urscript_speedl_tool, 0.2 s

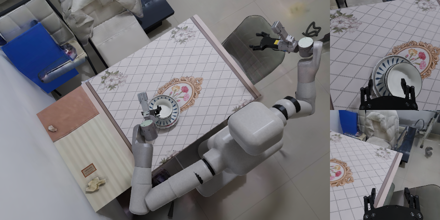R 490 1207 637, -70 56 44, 51 -3 86, 70. L -70 1323 282, -1 82 57, 95 -16 25, 70. Camera 1497, 0 98 21, 100 0 0

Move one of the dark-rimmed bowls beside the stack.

speedl(in_tool([0.000, 0.000, 0.000, 0.00, 0.00, 0.00]), a=5) # right
rq_move(0) # right
speedl(in_tool([-0.010, 0.000, 0.018, 0.00, 0.01, 0.00]), a=5) # left
rq_move(146) # left
